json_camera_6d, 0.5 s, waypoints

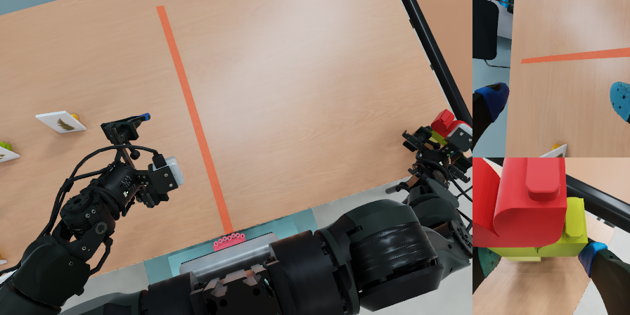R 473 -41 892, 53 -51 68, 77 62 -13, 64. L -144 -27 693, 34 -60 72, 27 80 54, 91. Camera 899, 0 -22 -97
{"right": {"position": [0.473, -0.041, 0.892], "rotation": [0.360, -0.594, -0.720, 0.771, 0.624, -0.129], "gripper": 0.064}, "left": {"position": [-0.144, -0.027, 0.693], "rotation": [0.900, -0.006, -0.435, 0.266, 0.799, 0.539], "gripper": 0.091}}

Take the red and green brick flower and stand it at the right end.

{"right": {"position": [0.475, -0.038, 0.904], "rotation": [0.357, -0.596, -0.719, 0.770, 0.624, -0.135], "gripper": 0.023}, "left": {"position": [-0.144, -0.027, 0.693], "rotation": [0.900, -0.006, -0.435, 0.266, 0.799, 0.539], "gripper": 0.092}}
